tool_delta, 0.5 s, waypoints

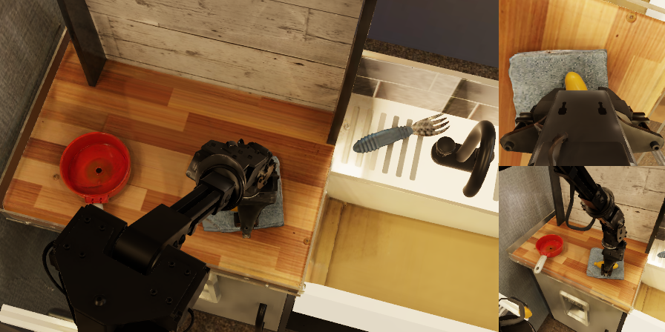R -5 843 270, 0 100 2, 3 2 -100, 33. Camera 999, 0 93 36, 100 0 0

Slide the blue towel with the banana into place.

R503504498500501500501
